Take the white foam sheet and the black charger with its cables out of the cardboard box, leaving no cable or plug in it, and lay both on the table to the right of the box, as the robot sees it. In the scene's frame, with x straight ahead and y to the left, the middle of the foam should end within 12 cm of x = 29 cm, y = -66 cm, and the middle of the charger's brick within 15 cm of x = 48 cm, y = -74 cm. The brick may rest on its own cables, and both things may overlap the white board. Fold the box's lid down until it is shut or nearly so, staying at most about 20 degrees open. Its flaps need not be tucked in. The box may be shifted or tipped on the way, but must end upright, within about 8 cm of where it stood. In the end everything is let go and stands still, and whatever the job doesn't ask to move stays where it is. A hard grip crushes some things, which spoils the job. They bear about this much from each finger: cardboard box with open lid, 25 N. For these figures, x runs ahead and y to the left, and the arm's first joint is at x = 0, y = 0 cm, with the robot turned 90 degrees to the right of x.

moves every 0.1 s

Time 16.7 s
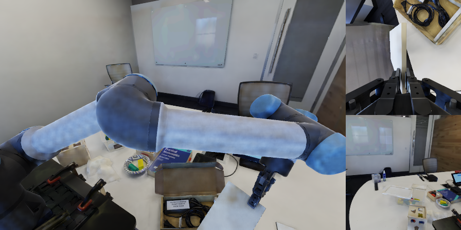C527 R561608308451574455556567549009

R551523475499463502491
R544530484500469501491
R538537492501475500491
R525549507504486499491
R517556515505492499492
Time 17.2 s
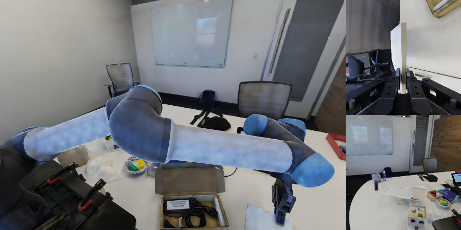C527 R578621304473576441533565569009

R508559521505498498492
R505559522505499499492
R502555519505500499491
R501552517505500499491
R498546513504500499490
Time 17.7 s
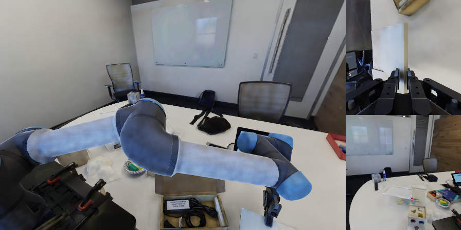C527 R581642313476581447534558574012

R496542510504500499488
R495538507503500500488
R495535506503500500487
R495529504502500501486
R495523503502500501485
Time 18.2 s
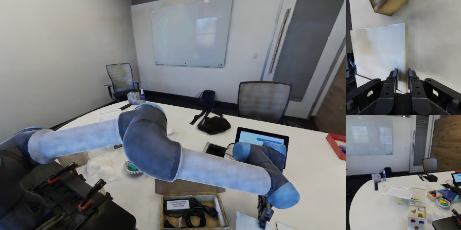C527 R581653316478584450535554576016

R495516502
R496511501
R496509500
R497508500
R497508500
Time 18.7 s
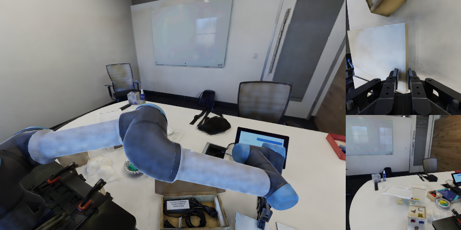C527 R581655316478584451535554577016

R497508500
R497506500
R498504500
R499503499
hold
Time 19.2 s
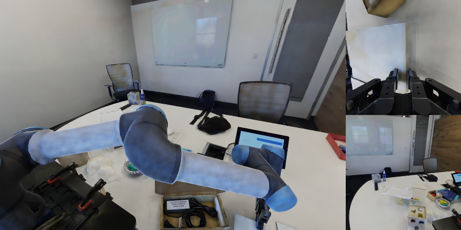C527 R580657316477584451535554577016

hold
hold
hold
R500499499500500500514
hold
R499499499500500500512
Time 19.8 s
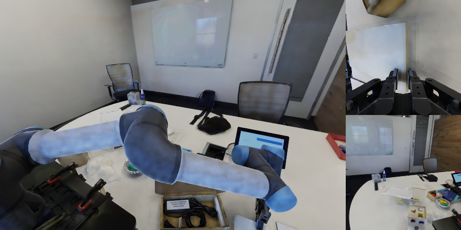C527 R580657316477584451535554577023

R500497498500500499511
R501496501501500499500
R504493505502500498500
R506486508505500497509
R506478508508500496509
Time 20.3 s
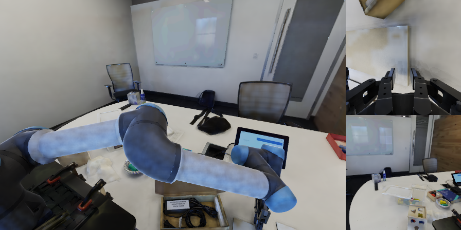C527 R580657318478586455536550579032

R501462505512502493512
R497451501514504492500
R481451500511516491500
R470459502507526492500
R453473506502540493500
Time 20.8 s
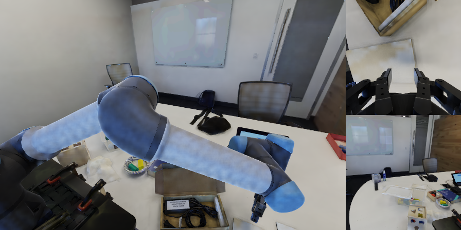C527 R572642319480594474558533575040

R448480509500545494500
R443485510499549495500
R444485510499549495500
R444485510498549495500
R444486511498549495500
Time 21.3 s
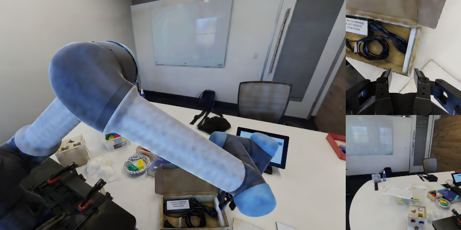C527 R546637324473596491595528514040

R443486510498549495500
R443486510499549495500
R444487510499549495500
R445488510499549495500
R447493510499549496500
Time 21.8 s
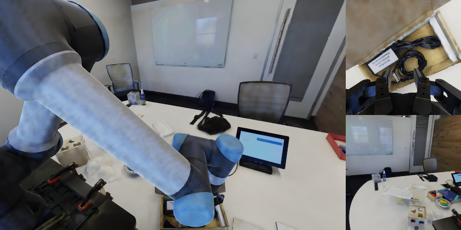C527 R520634328479597509579522442040

R448496509499549496500
R450502509499549496500
R450505509498549495500
R456511508498544496500
R461514507499539496500
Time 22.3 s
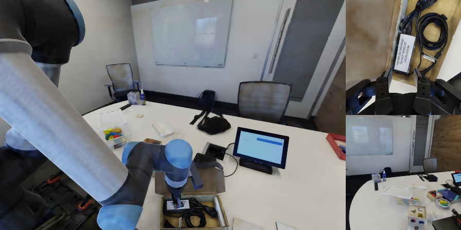C527 R497637332494598517520518404040

R476522504499525497500
R485529502499515498500
R496527500499505499500
R497521500
R500509500
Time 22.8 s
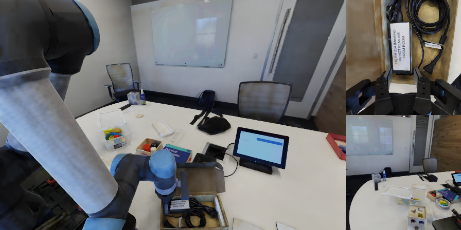C527 R492648333500598517502517402040

R499504500
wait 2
R501504500
R502510500
R502515500
R501516500500499500500
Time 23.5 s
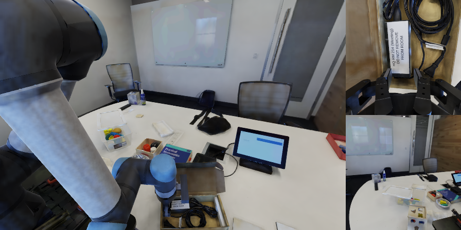C527 R492652333500599517502517402040

R501513498
R501511497
R502505491499500500500
R501502486498500500500
R502499482497500500500
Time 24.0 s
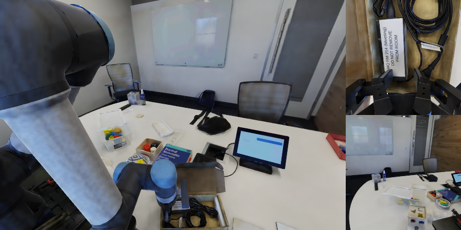C527 R492656330499599516503516401040

R502499481497500500500
R502498482497500500500
R501498483497500500500
R501494489
R501491494498500499500
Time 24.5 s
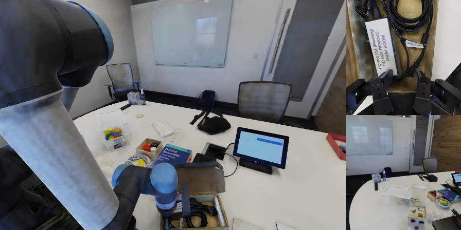C527 R493655324499599513503513401040

R502489507498497499513
R504490516498495499513
R505494522498493500516
R506496521499493500505
R504498513499495500500
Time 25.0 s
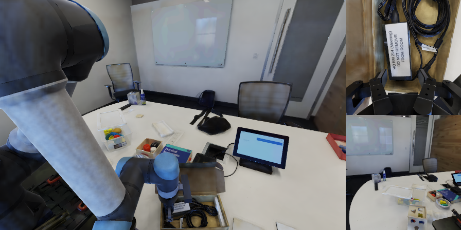C527 R494652331498599510510510401056

R502498506
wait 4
R501499501
R501500501500501500500
R501502501
R501505500
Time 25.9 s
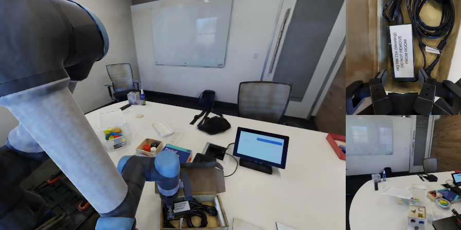C527 R494652331498599510511510401056

R501509500
R500512500
R501511499499499499495
R501509498497498499495
R503505497493495499493
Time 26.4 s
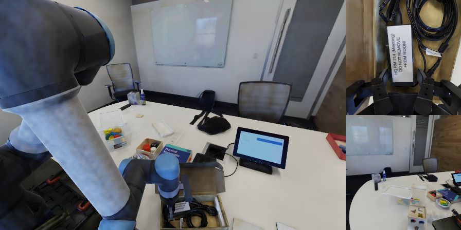C527 R495656331499600508512508401052

R504503497490492499500
R503502498492494499491
R501502499497497500493
R500501500500500501460
R499498500500500501460
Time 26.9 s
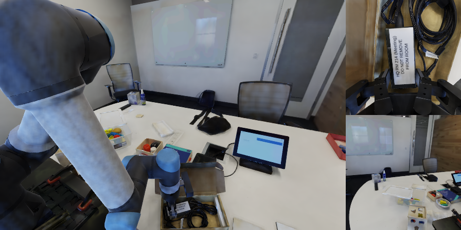C527 R496655330500600500518500402044

R500497500500500500460
R500496500500500500460
R500491499
R500488499
R501473497
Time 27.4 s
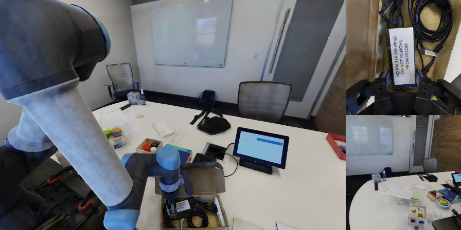C527 R496652330500600500518500402044

R502461496
R504443495
R506435495
R508428495
R509427495
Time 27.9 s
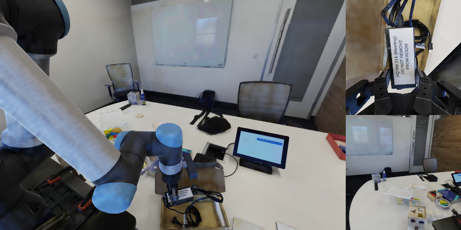C527 R498626329500600500519500402044

R509427495
R509428494
R507444495
R506458496
R503480498
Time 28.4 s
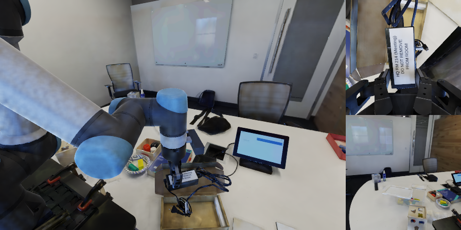C527 R500601327500600500519500402044

R502490498
hold
hold
hold
hold
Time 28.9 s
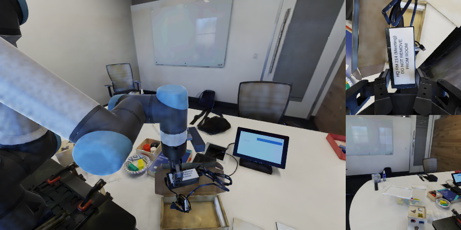C527 R501600327500600500518500402044

hold
hold
hold
hold
hold
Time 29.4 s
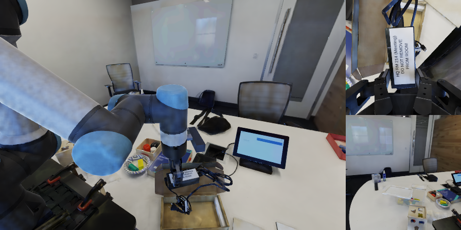C527 R501600327500600500518500402044

hold
hold
hold
hold
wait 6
R508501500
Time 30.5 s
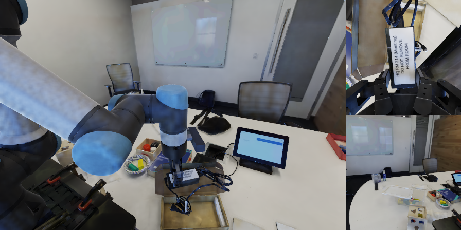C527 R501600327500600500518500402044

R516502500
R535505500
R548507501500499501490
R563510501500498501490
R567511501
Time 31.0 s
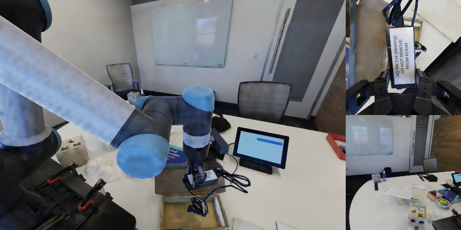C527 R520602327500600500519500402044

R570512501500498500490
R570512502
R570514502500497500490
R570515502
R570518502500497501490
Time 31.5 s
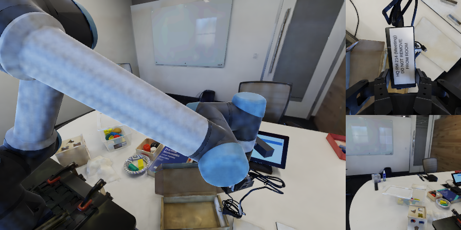C527 R551606327501600500522499403044

R569519502
R569522502500497501490
R568522502
R567523503500497501490
R565524503
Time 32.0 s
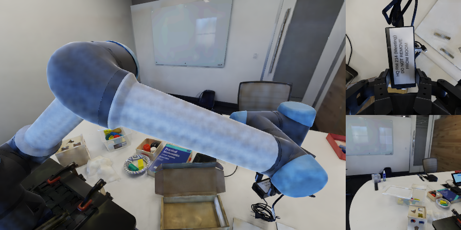C527 R583614327500600500525500403044

R552531506
R539537509500499501490
R518546514
R506550516
R496552519
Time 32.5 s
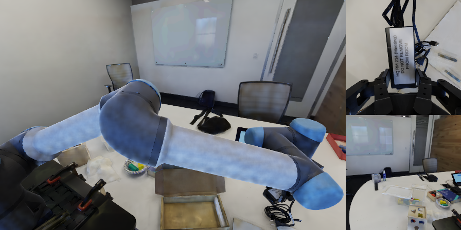C527 R596630331500600500527500404044

R494550521
R493546523
R492543524
R493539521
R493536518
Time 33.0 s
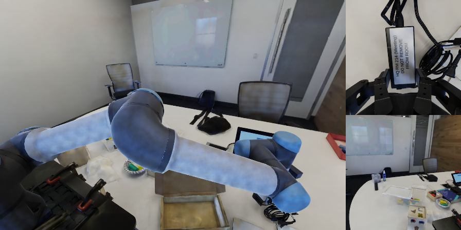C527 R594647339500600500527500404044

R494530512
R495525509
R496518505
R497515504
R497511502500499501516
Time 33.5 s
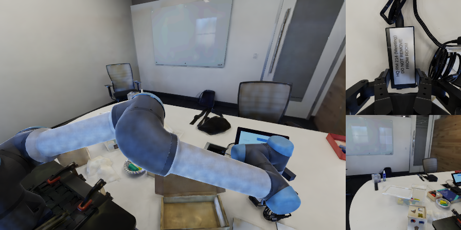C527 R593653342501600500527500404044

R497510502500499501516
R496509501500500501516
R496508501500500501513
R496508500
R497507500
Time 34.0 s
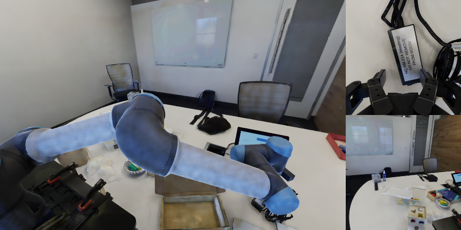C527 R593654342501600500528500404060

R497506500
R497506500
R498505500
R499504500
R499503500
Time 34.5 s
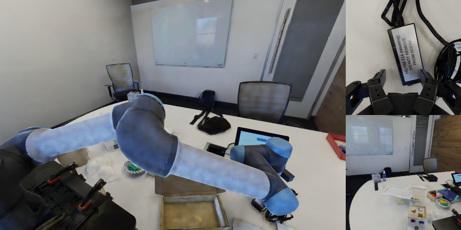C527 R592655342500600500528500404060

R499503500
R499503500
R499502500
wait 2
R500495500
R500489500
R498473500
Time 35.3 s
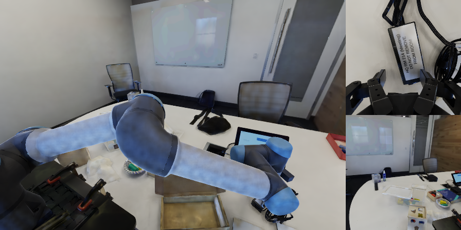C527 R592654342499600500528500404060

R497458500
R493443501500501499492
R490437503499501499492
R484444515496503499476
R480453526493504498484
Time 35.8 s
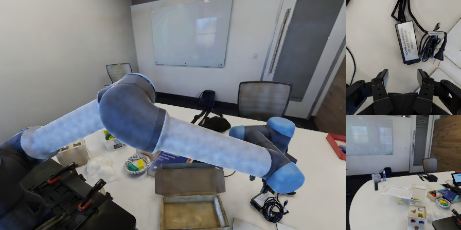C527 R587633345499600497525497403044

R474472544489507497468
R472482553486509497482
R470491562484510497468
R470492563484510497482
R467494559484509497481
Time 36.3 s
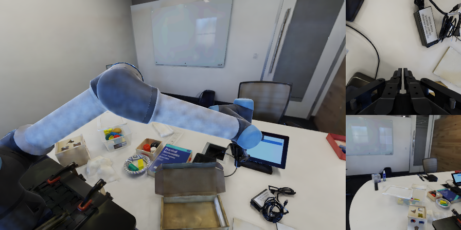C527 R573628368501597475511475404004

R465495554485509497495
R455495538487506497500
R448495525489504498500
R438494509491502499500
R436492502492501499500
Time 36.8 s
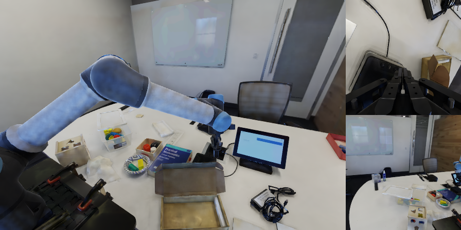C527 R550628380500590457503457410001

R432491497493500499499
R432490496493499498499
R437490497493500498499
R442490497494500498499
R459491499495500499499
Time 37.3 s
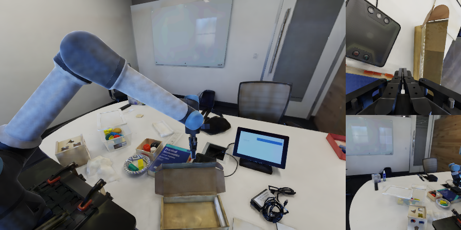C527 R521627377500585447502447415001

R471492500497499499499
R489494502
R495494502
R501495502
R501495502
R501495502
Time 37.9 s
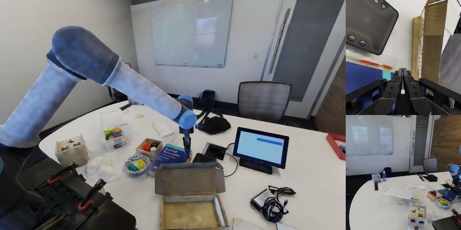C527 R516626377501584445503445417001

R501495502
R501496501
R500498501
hold
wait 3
R500505496
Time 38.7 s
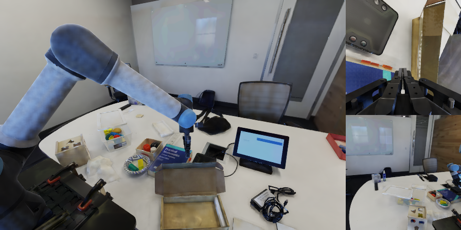C527 R516625378502584445503445416001

R500510492
R501522483
R500531477
R500529473
R499521474501501501499
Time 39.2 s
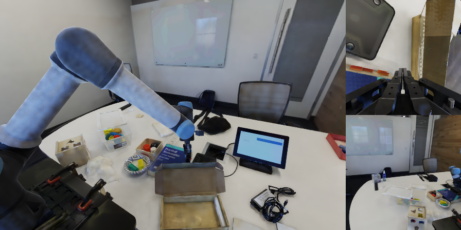C527 R517633370502584446502446416001

R500506476
R500496476502500501499
R500486475504500501499
R500483472505500500499
R501483469507501500499
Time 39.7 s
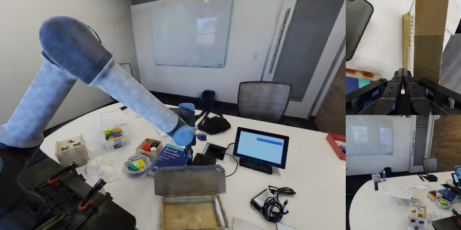C527 R517630359501587450502450413001

R501483467508500500499
R501487463509500501499
R501490461509500500499
R501496459510500500499
R501499459511500500499
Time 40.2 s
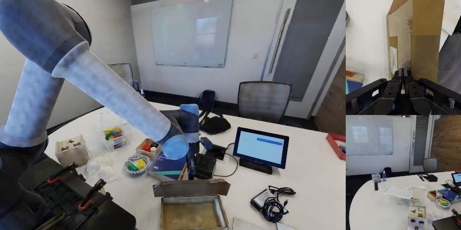C527 R517625342501593463503463407001

R501506459512500501499
R501510460512500501499
R501517463512500501499
R501521466511500500499
R501525471511501500499
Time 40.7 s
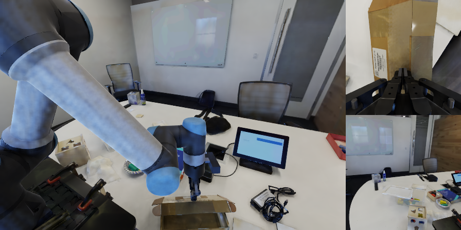C527 R518631326501598480503480402001

R500528474511501500499
R499529481510500501499
R498529485509500501499
R498526490507500501499
R498524492505500501499
